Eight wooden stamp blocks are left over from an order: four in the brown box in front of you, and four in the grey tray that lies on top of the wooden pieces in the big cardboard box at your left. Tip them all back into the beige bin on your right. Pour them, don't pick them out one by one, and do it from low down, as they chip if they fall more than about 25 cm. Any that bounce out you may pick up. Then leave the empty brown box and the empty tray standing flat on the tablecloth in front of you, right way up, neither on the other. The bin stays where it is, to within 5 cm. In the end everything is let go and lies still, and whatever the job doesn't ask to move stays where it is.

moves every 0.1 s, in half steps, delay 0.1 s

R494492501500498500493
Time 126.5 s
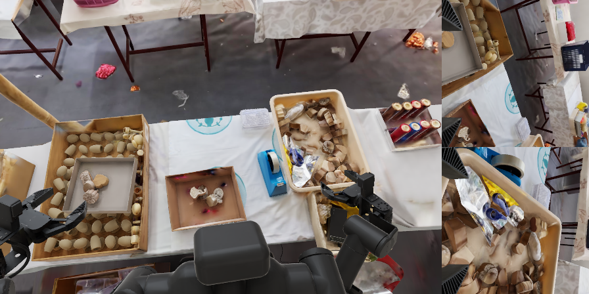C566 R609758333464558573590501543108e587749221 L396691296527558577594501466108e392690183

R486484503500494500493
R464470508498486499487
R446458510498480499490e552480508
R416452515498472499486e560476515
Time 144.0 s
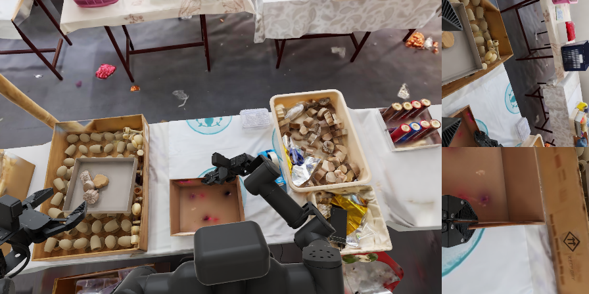C566 R480785333427567489496512599003e579743272 L396691296527558577594501466108e392690183

R496502495
R496502495
R496502495
R498502496
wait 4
R500498500500500500536 L492506502500498500485
R500496500500500500536 L481512504497496501485
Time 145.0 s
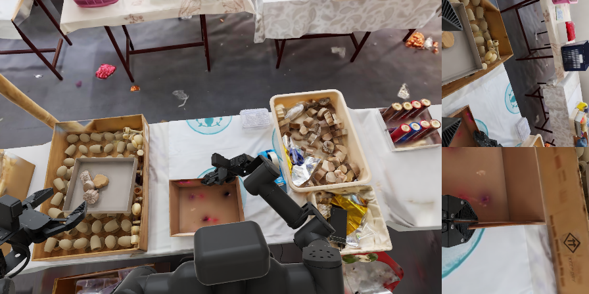C566 R480785332427567489496513599008e579743272 L395691296527558577594501466106e392690183

R502486501500500500530 L458530509496492499473
R503476502500500500512 L441544514496490499480e509486487
R512452508 L423570519493486500474e509488487
R517432514 L408590521490482501482
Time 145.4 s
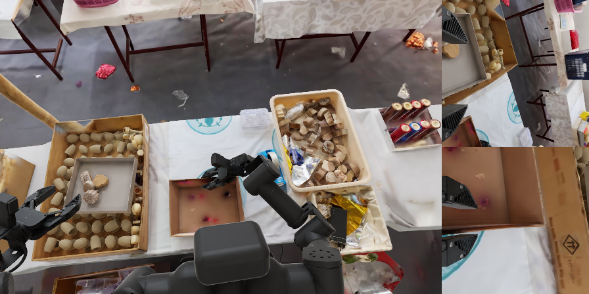C566 R481782331427567487496514599037e579742272 L384699299520560577596502473078e393689183

R527414539507510504500 L409602522489482498474
R533408560510520507500 L409606522489482498481
R539410580514530507500 L415612524489482498474
R541416591516534508500e510490511 L420616524491482499482
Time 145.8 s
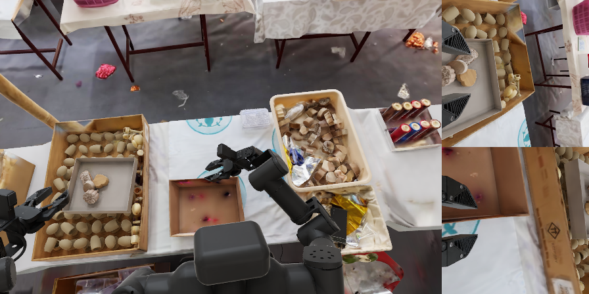C566 R487766341425566500508509599037e582740275 L364719304509565575599501487050e391690185

R544420598513530506500e506482523 L428618522491484499488
R548422603511526505500 L434616521491484499495
R545422606509520504500 L447600518491486499500
R544428601508514503500 L460584514493490500500
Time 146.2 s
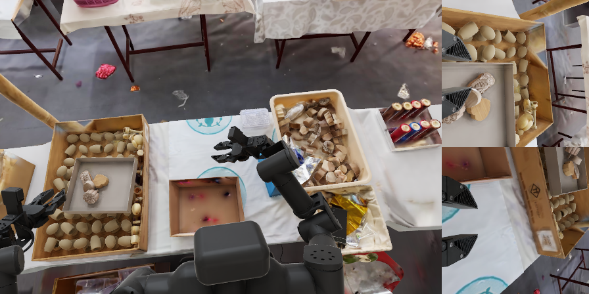C566 R495753360424563518526502597037e582736280 L351741309501569572600501498038e388692190

R535436585505508503500 L473556511497494501500
R529446569 L484538506498496499500
R522460547 L491516503
R515470531 L496504502
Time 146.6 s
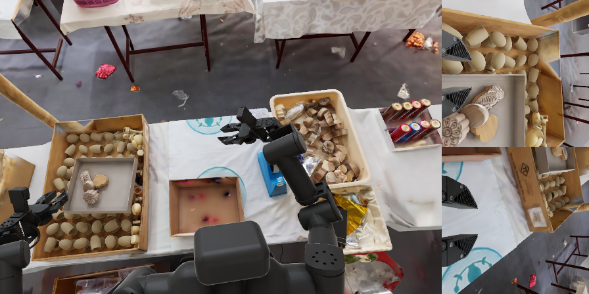C566 R501744373424562522529501596037e582731287 L347749310499571571600501501038e387693193

R506482516
R505488508
R502492504
R501492503
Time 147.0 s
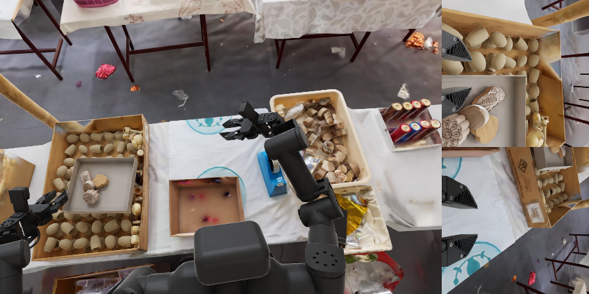C566 R502743375424562522529501596037e582729289 L347749310499570571600501501038e386693193

R501492503
R501492503
R502494501
R502496501
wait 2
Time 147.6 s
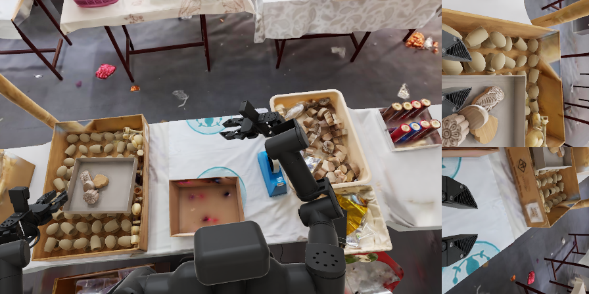C566 R502742375424561522529501596037e582728289 L347749310499570571600501501038e386693193

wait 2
L501508503
L500514507
L502530518
L501542527
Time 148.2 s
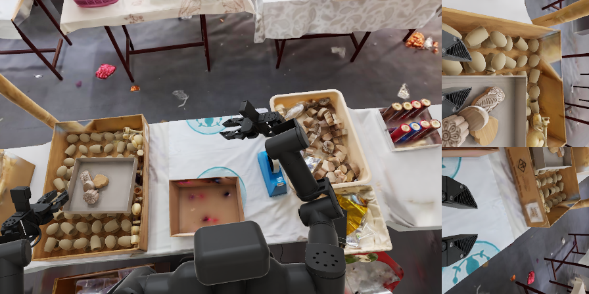C566 R502742375424561522529501596037e582728289 L346752312498570571600502501038e386694195

L505552525
L505554522
L505546515498500499486
L503534509498500499486
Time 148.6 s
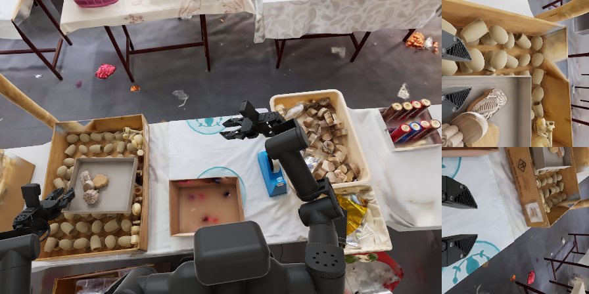C566 R502742375424561522529501596037e582728289 L347762317498571571600502501035e384695199

L502518504498500499465
L502508501500500500471
L502502501501500498482
hold
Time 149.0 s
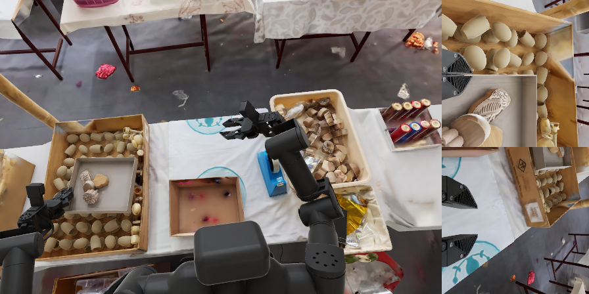C566 R502742375424561522529501596037e582728289 L347764317498571570600501501002e383695200

hold
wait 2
L500486500
L500472500
L509440508504500501498
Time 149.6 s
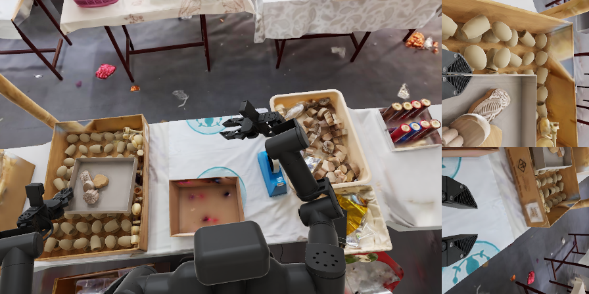C566 R502742375424561522529501596037e582728289 L347763317498572569600501502002e383695200

L520412520510500499498
L526420529511502498498
L524444525508502498498
L515472514
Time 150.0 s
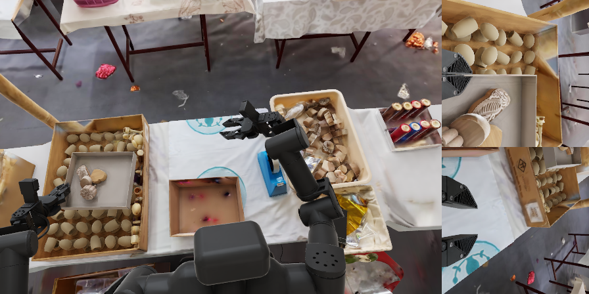C566 R502742375424561522529501596037e582728289 L350752319498570572600500502002e384694199

L508480513
L505486508
L505486508
L505486508
L505486508
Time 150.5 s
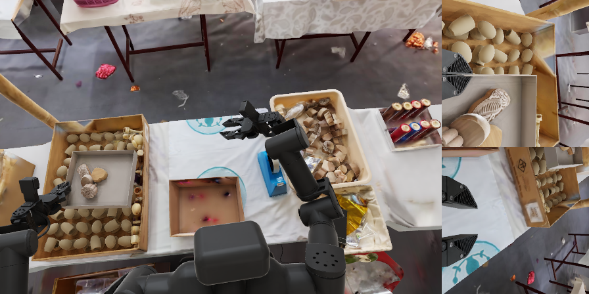C566 R502742375424561522529501596037e582728289 L351751320499569572600500502002e384694199

L503490507
L502494504
L501496503
hold
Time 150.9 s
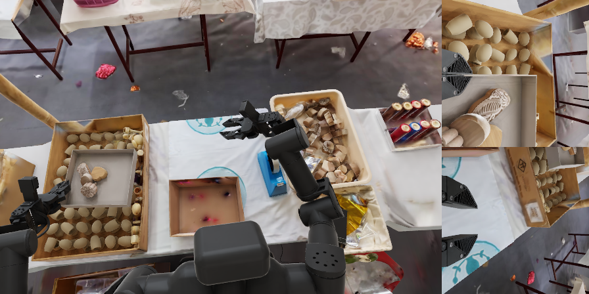C566 R502742375424561522529501596037e582728289 L351750320499568573600500501002e384694199

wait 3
L509500504
L519500508
L545500515500504500498
L565502521
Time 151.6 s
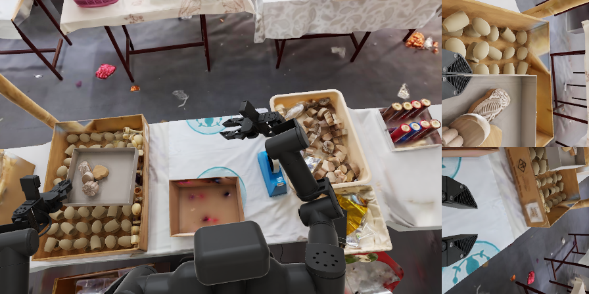C566 R502742375424561522529501596037e582728289 L355749322499568573600500501002e383694200

L595504531498508499498
L610504536497510501498
L624504540498512499498
L629506541500512500498
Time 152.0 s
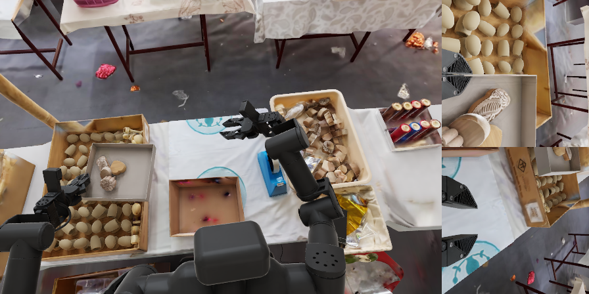C566 R502742375424561522529501596037e582728289 L375749330503568573600500496002e382695203

L630508539500512500498
L631508540498512499498
L630510539497512501498
L630510539499514502498
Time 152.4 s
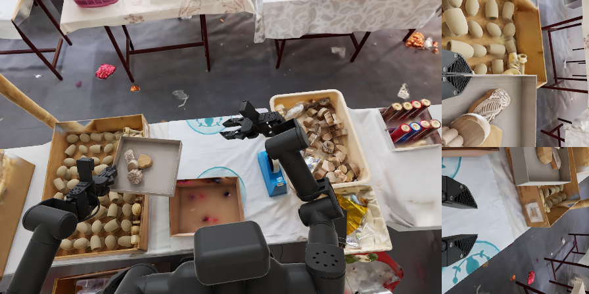C566 R502742375424561522529501596037e582728289 L401750338508569572599500489002e379692214

L629514536500514500498
L629516536500512500498
L628518534497512501498
L627520533497514501498
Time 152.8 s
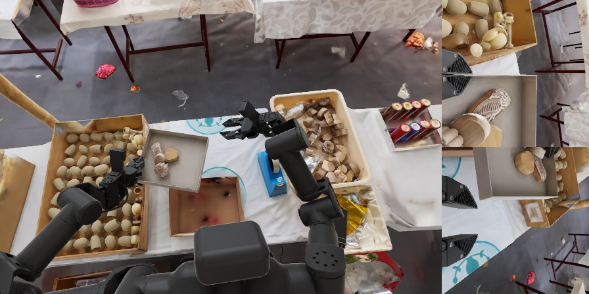C566 R502742375424561522529501596037e582728289 L427751347514568572598499482002e377683233

L621520534497514501498
L615520532497512501498
L594518528498510503498
L576512526501508503498
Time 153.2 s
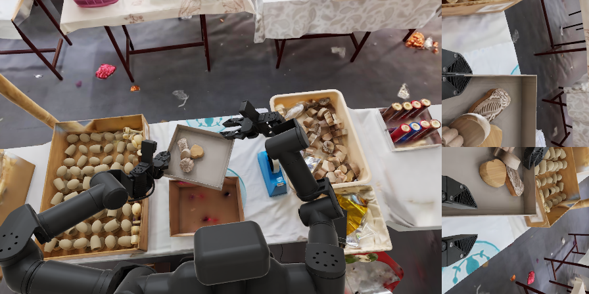C566 R502742375424561522529501596037e582728289 L450754354520569570596499473002e380674255

L547508519
L528506511500504500498
L508504505
L499500504
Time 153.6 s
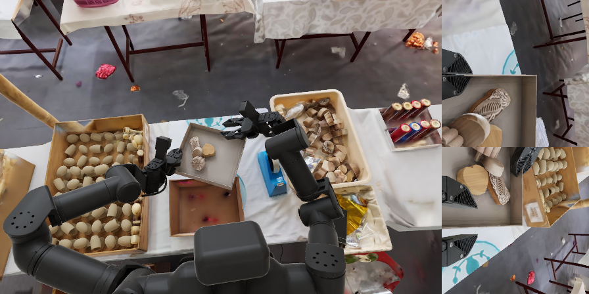C566 R502742375424561522529501596037e582728289 L458755356522569569596499470002e384673264

L496500502
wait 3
R491510503
R484520506
R472546510
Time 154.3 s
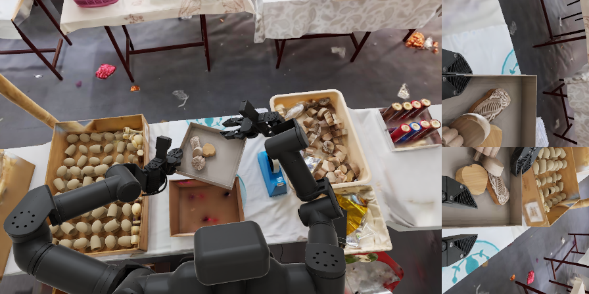C566 R501743376424561523529500596037e580729289 L458755356522569569595499470002e384673264

R465566513499500497500
R471568505497500498487
R480554501498500499487
R491534499498500499465
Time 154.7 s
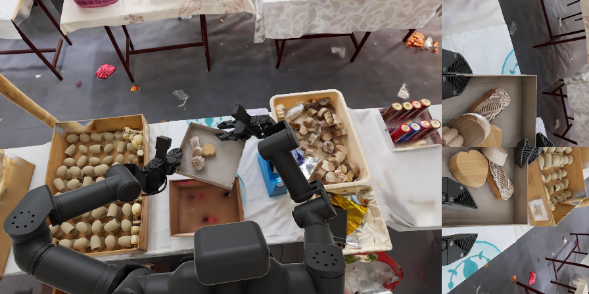C566 R496753379425561523529500596029e577731288 L457755356522569569596499470002e384673264

R495520497498500499472e510496499
R497508498500500500482e512494503
R499504497
hold
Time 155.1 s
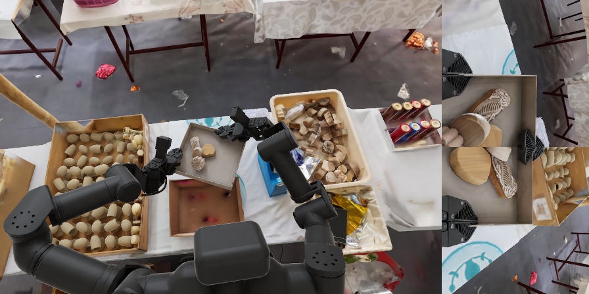C566 R495756379425562523530500596002e578731288 L457755356522569569595499470002e384673264

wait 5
L500498500500500500536
L500496500500500500536
L497496493499500502529
R499490502 L496492488496500502512
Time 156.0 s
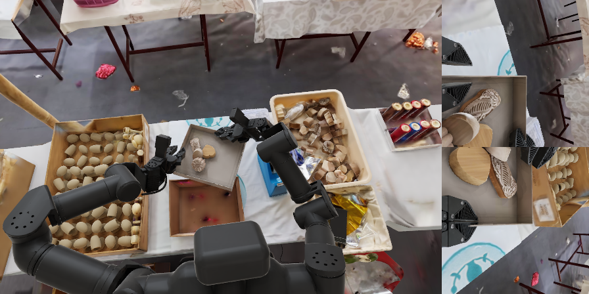C566 R495757378425563523529500596002e578731288 L457753357522568570596499471034e384672263

R499490502 L497464483
R499492502 L496440481
R499496502 L477428469
R499496502 L460424455
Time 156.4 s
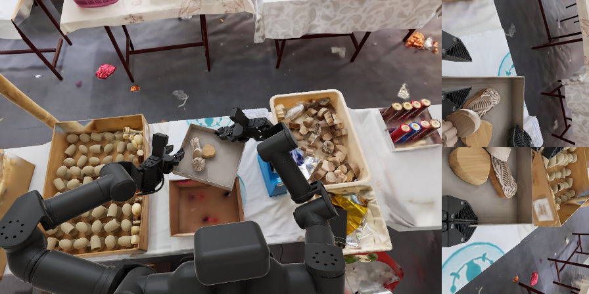C566 R495756378425562523529500596002e578731288 L455743353521569569596500471037e381671256

L451442451
L453460455
L465482465
L478490479
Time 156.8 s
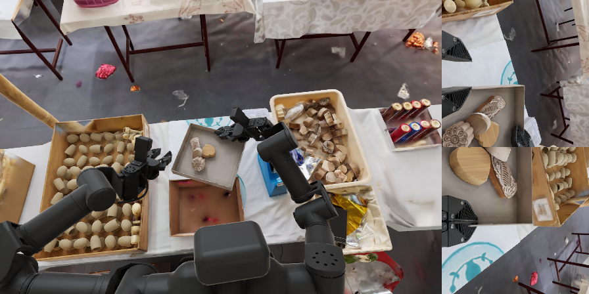C566 R495756378425562523529500596002e578731288 L445734345521569569596499471037e377675242

L492500487
L498504492
L502506494
L503506495
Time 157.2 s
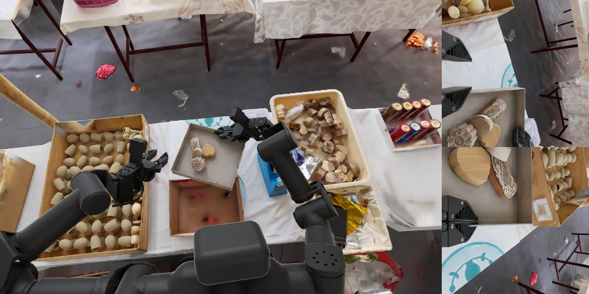C566 R495756378425562523529500596002e578731288 L444733344521569570596499471037e376676239

L503504495
L502506494
L501504496
hold
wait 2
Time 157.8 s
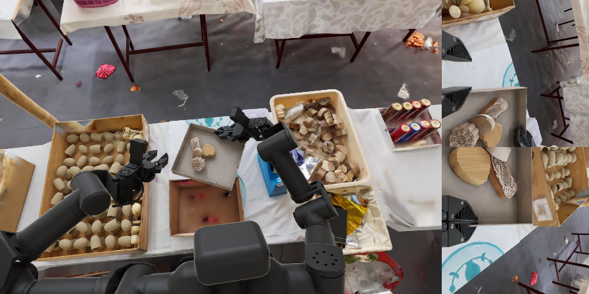C566 R495756378425562523529500596002e578731288 L444733343522569569596500471037e376676239

R511498502
R523496505500504500499
R554494512500510500499
R576492516498514499499
R608492521498518499499
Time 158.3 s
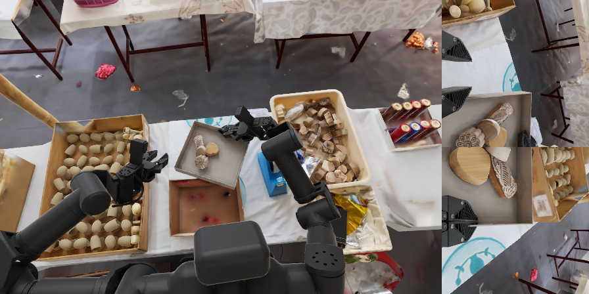C566 R504754380426562526534501594002e583731287 L444733343522569569596499471037e376676239

R625490524498522499499
R641496525499526497499
R641496525501526498499
R645500523500526500499
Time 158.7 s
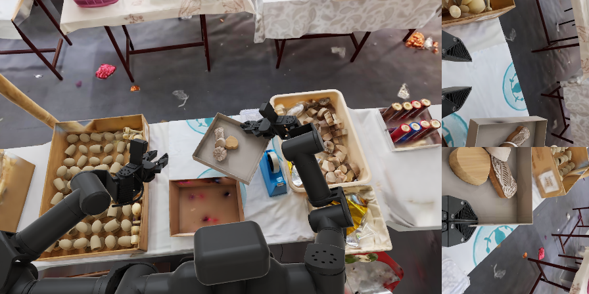C566 R529752385431562538548500587002e592730282 L444733343522569569596499471037e376676239

R646502521498528499499
R646504521498528499499
R644504520498528499499
R647504520500530500499
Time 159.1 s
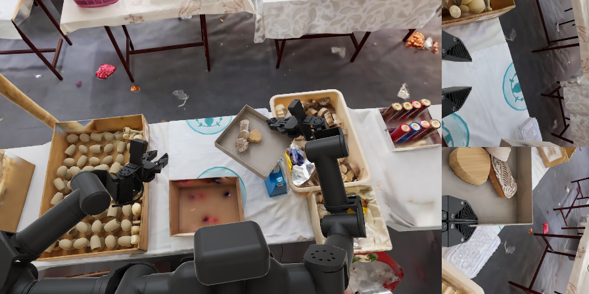C566 R558751390439562550564501577002e601729277 L444733343522569569596499471037e376676239

R647504517500530500499
R647506517498528499499
R648504518499526497499
R648502518501526496499e518488495
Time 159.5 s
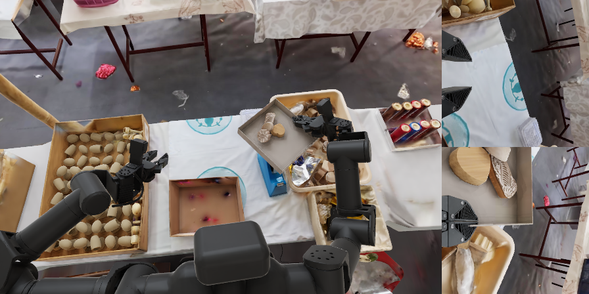C566 R586751394450562560577501564002e606727274 L444733343522569569596499471037e376676239

R649502516501528496499e513488499
R645498516502528497499
R647494517504528493499
R649492516505528492499
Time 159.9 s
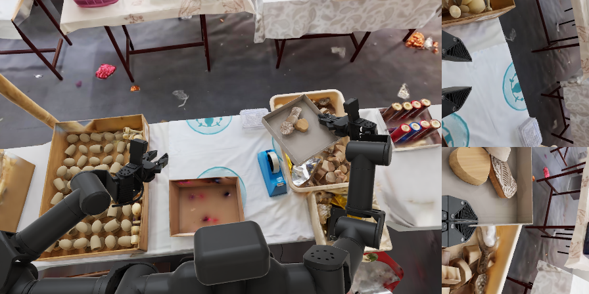C566 R615752397464562569588497548002e609724274 L444733343522569569596499471037e376676239

R647492517504528491499
R648488518504528486499
R647482520505528484499
R636466526508522477499
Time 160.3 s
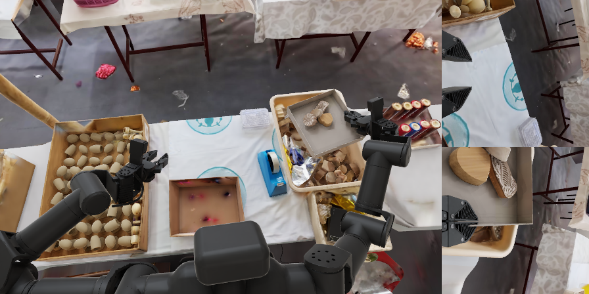C566 R643751401483562577595488530002e612718277 L444733343522569569596499471037e376676239

R625452531510516471499
R586434530511508462499
R556424524512504453499
R517422518512500448499
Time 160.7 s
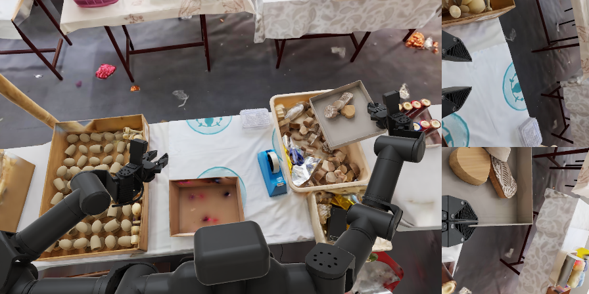C566 R662739407505557582590462521002e614713279 L444733343522569569596499471037e376676239

R502430508511500447499
R486438500509500449499
R479440496509500449499
R467442493512500448499e499534466
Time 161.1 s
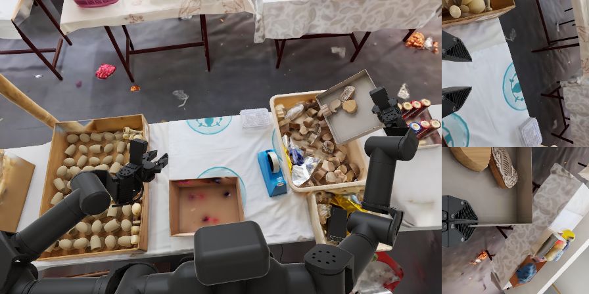C566 R660725409523545586571432517002e615717274 L444733343522569569596499471037e376676239

R459446490512500448499e497534467
R445458486511498450499
R442460483511498450499
R434472483511496450499
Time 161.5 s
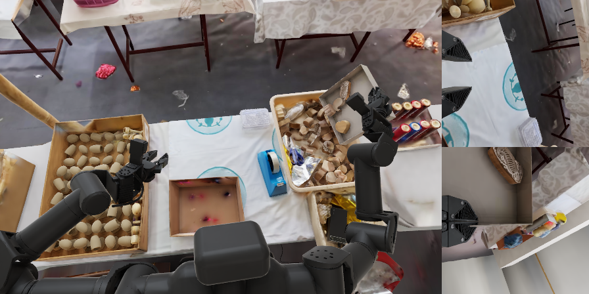C566 R650715406535528589544411510002e615722268 L444733343522569569596499471037e376676239

R431476481512494448499
R426486478511494450499
R424490477513494451499
R421496475513492451499
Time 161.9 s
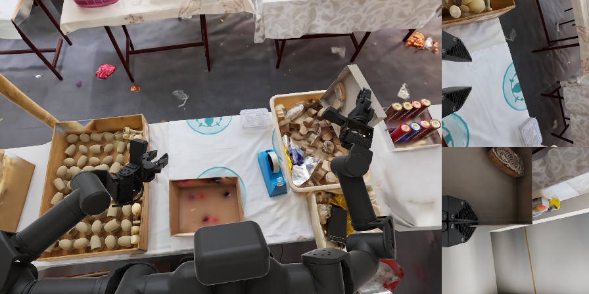C566 R635712403538507592511401503002e616726261 L444733343522569569596499471037e376676239

R420498472514492449499
R421504468516492450499
R419510466516490453499
R420518462516490453499
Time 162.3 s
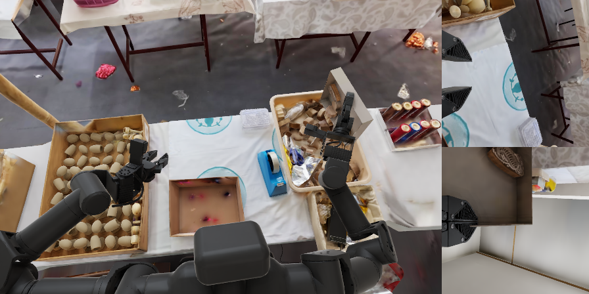C566 R619712397531486594479403492002e616729255 L444733343522569569596499471037e376676239

R421522460518490454499
R433524464516492460499
R443528467513492465499
R463518476509496475499
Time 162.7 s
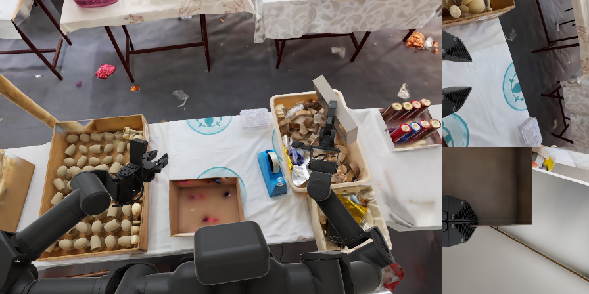C566 R605717391518469593454413480002e615731251 L444733343522569569596499471037e376676239

R478510483506498483499e490512489
R489502488505498492499
R498498492
R502494494
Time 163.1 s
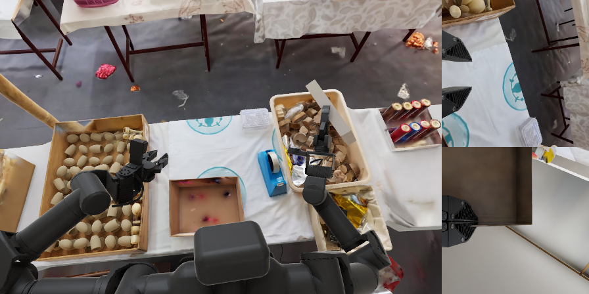C566 R602719389515466593450416478002e613733250 L444733343522569569596499471037e376676239

R501492496
R501492496
R501494496
R501496498
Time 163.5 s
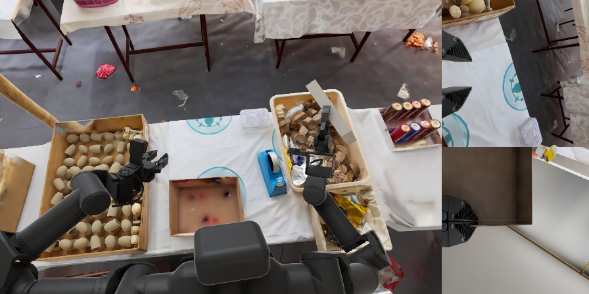C566 R602718389515465593449417477002e613733250 L444733343522569569596499471037e376676239

hold
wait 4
R501490498501498503499
R503482499498498506499
R506464499495492518499
